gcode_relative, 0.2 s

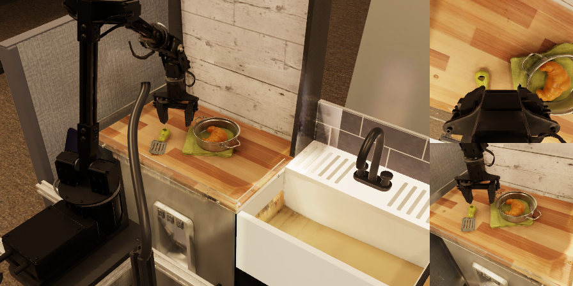R 297 76 56, 1 -1 -100, 41 -91 1, 43. Camera -404 -591 673, 64 51 -58, 62 -78 -1

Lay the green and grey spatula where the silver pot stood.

G91 G1 X-5.4 Y11.8 Z-5.1 A-0.5 B0.7 C0.4 S43.4
